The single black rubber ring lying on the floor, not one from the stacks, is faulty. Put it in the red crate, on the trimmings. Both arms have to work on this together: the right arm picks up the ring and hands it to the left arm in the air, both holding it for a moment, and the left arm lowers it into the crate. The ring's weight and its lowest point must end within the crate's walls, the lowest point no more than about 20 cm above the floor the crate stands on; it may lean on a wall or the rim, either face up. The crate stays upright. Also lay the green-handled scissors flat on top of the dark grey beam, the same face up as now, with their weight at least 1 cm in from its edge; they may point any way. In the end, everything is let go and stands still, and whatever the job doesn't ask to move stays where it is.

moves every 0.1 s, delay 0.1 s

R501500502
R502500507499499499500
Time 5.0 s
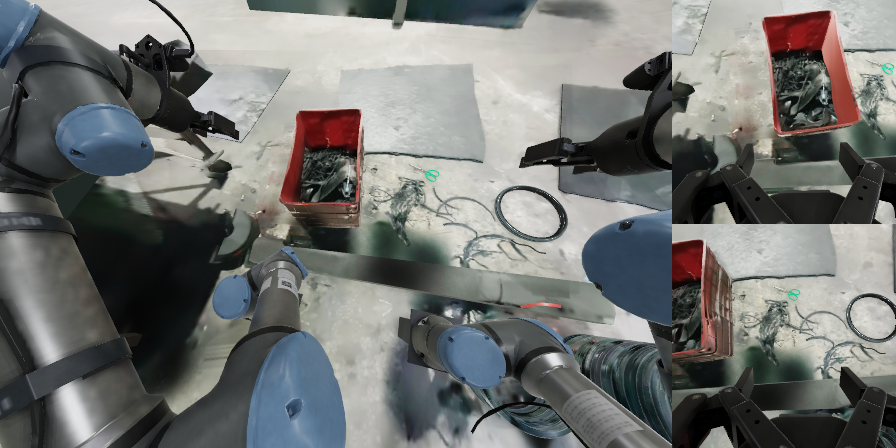C566 R600586314507588547598502480087 L423585349510588546598499481088

R505500515498498498500
R507500524497498497500
R511502533497497497500
R515505541496496496500
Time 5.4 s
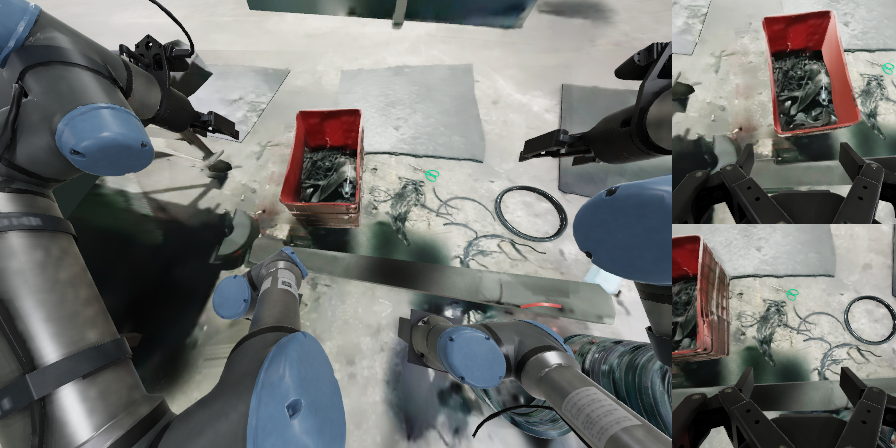C566 R602586320509589545598499482087 L423585349510588546598499481088

R521509548495495496500
R526514555494495495500
R532521560493494495500
R538530564492493495500
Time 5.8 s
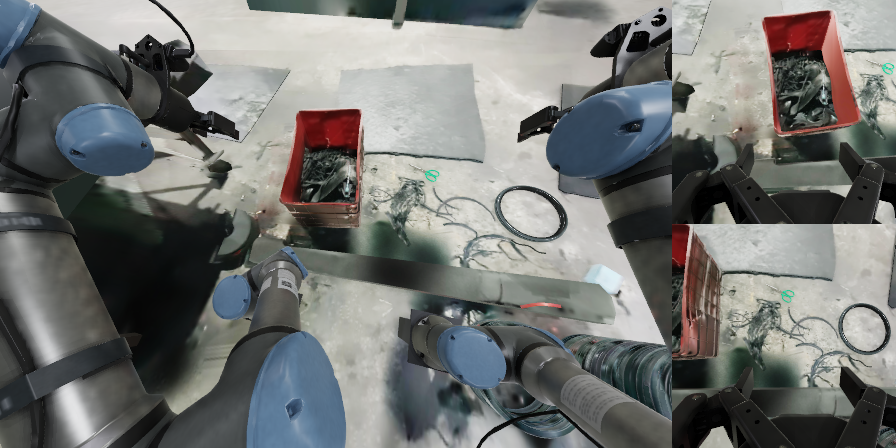C566 R611590338511591539599493489087 L423585349510588546598499481088

R546539566492493496500
R554549567491493496500
R561560565491492496500
R568571562491492497500
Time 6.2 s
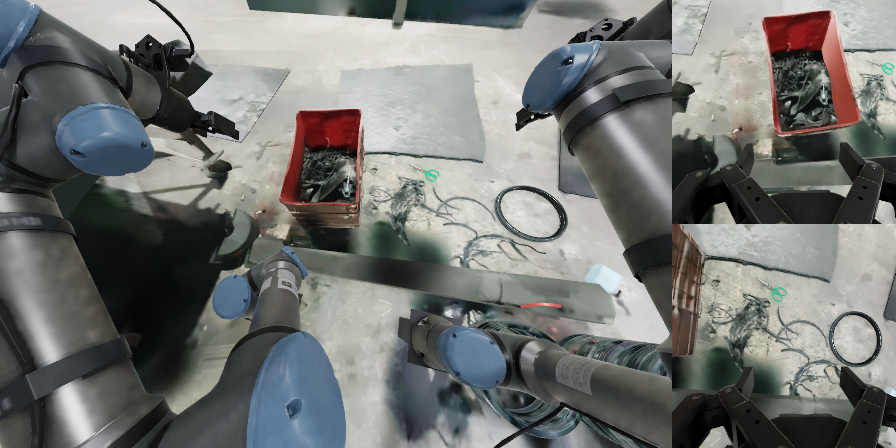C566 R628605362513594530599487499087 L423585349510588546598499481088

R574583556491491498500
R579593548491491499500
R582603538491491499500
R583610527491491500500
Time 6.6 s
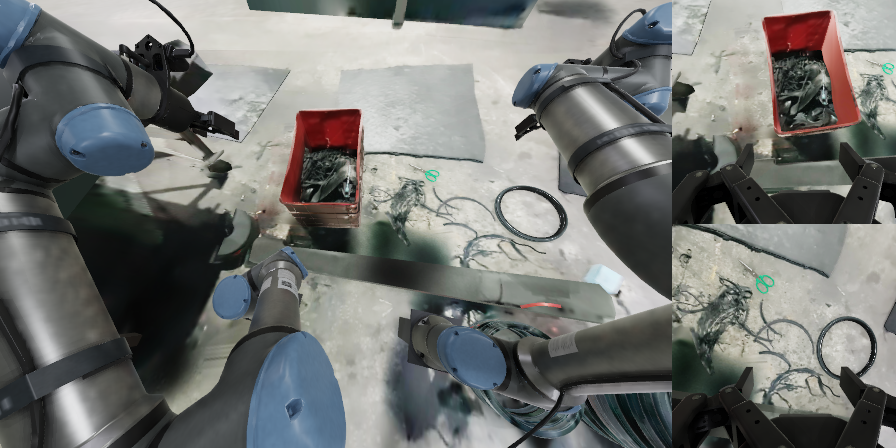C566 R656636382513597520598485512087 L423585349510588546598499481088

R583617516491491501500
R580621505492491502500
R576624494493492502500
R570624484493492503500
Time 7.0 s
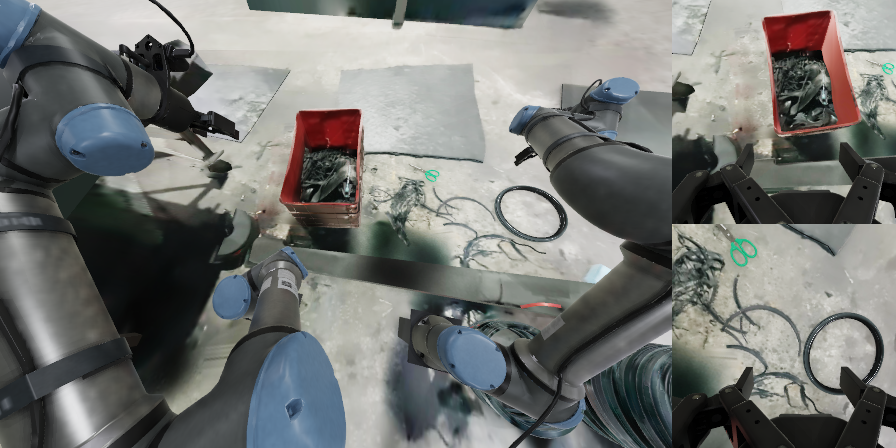C566 R686679386510599511596488524087 L423585349510588546598499481088

R564621475494492503500
R556616468495493503500
R547608463496494503500
R538599462496494503500
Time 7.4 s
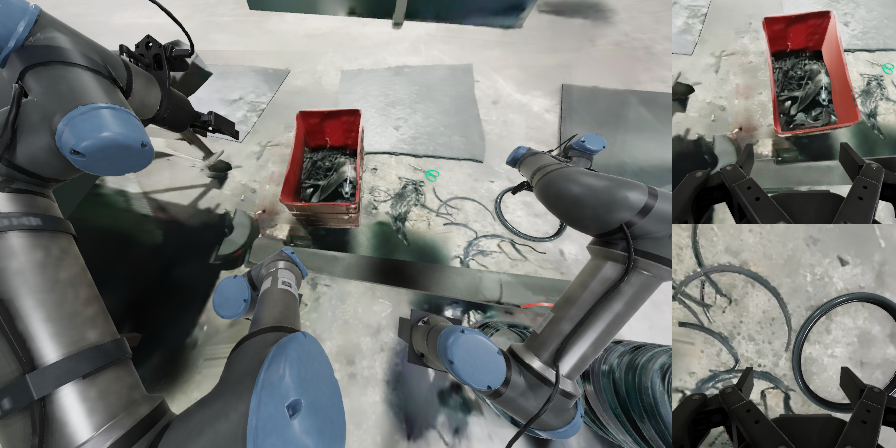C566 R709722377505600505594493534087 L423585349510588546598499481088

R530588463497494503500
R523575465497495503500
R517561470498497503500
R512544477498498502500
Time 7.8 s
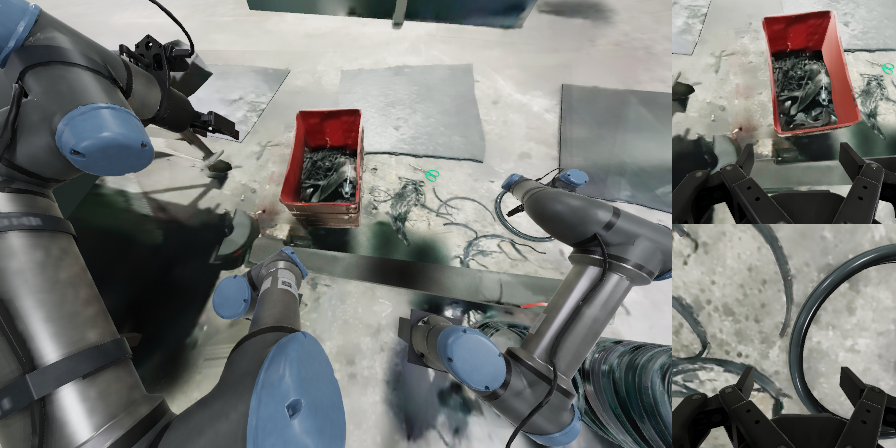C566 R719753363501600501591499541087 L423585349510588546598499481088

R506527486
R503512494
R501504498
hold
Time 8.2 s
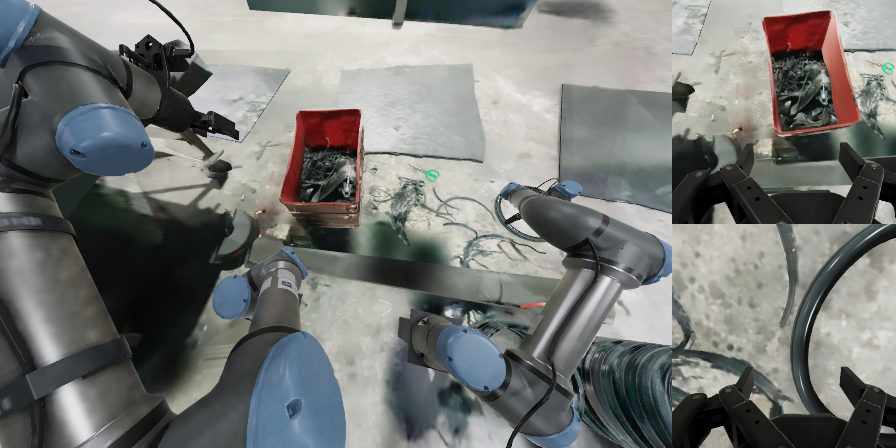C566 R721762359500600500591500542087 L423585349510588546598499481088

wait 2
R502517501
R506547504
R507559504
R504539501
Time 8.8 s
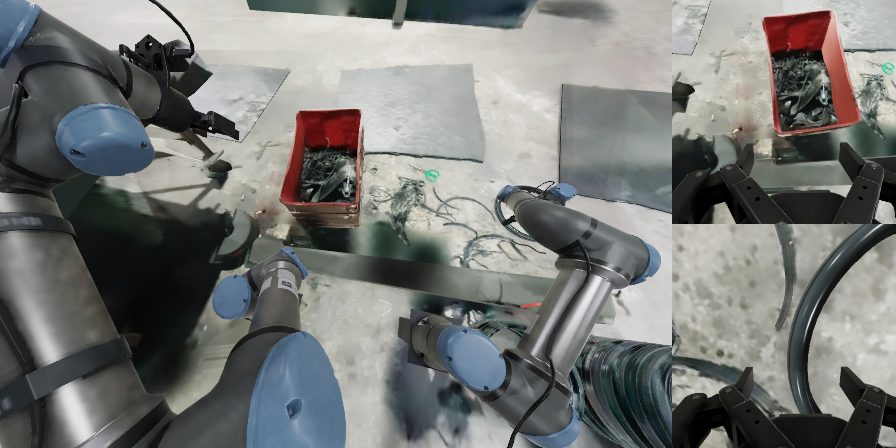C566 R723772360500600500591500542087 L423585349510588546598499481088

R500512499
hold
hold
hold
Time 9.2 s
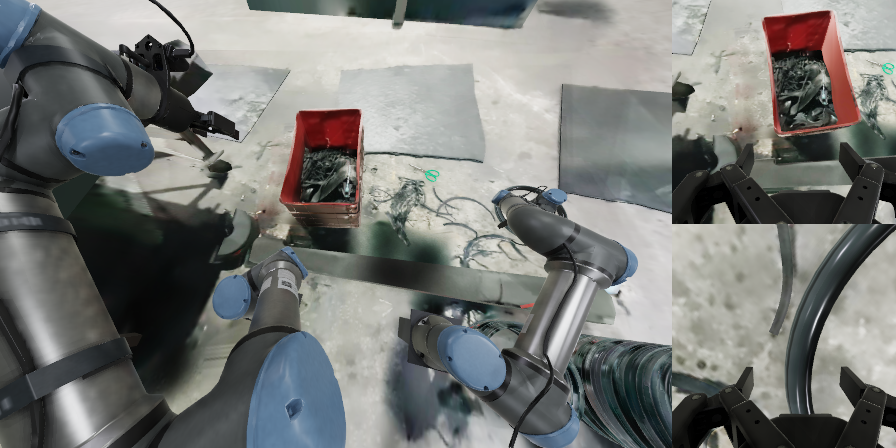C566 R723778359500600499591500542087 L423585349510588546598499481088

hold
R500499501500500500460
R500499501500500500460
R500499501500500500460
R501499501501500500460
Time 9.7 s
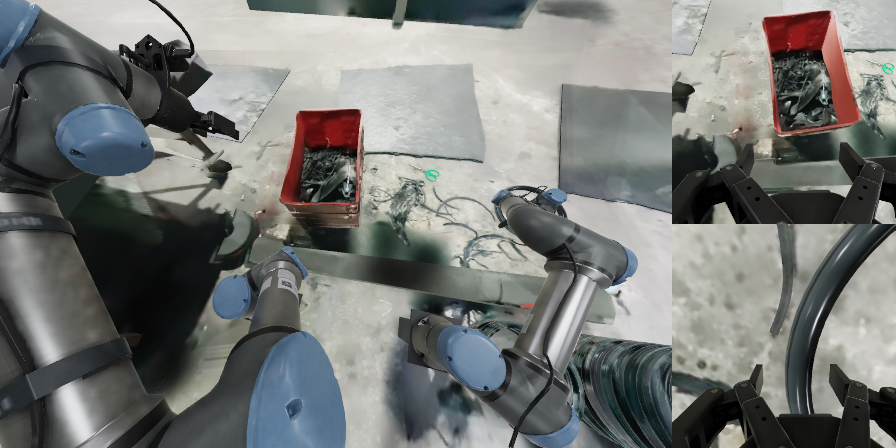C566 R723778359500600499591501542062 L423585349510588546598499481088

R501499501501500500460
R500499501500500500460
R500500499500500500470
R500500499500500500483
